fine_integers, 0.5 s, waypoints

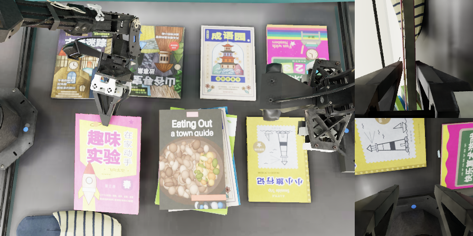R 2 -232 204, 10 2 -99, 99 -9 10, 37. L 7 171 121, -90 24 -35, 34 -7 -94, 12. Camera -169 0 809, 25 2 -97, 2 -100 -2
240,-23156,20397,22755,20867,1385,3697,656,17087,12052,-15911,-12515,8408,1206

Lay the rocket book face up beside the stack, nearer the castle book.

243,-23149,20398,22757,20869,1400,3646,1345,16983,9727,-15673,-12876,7845,8
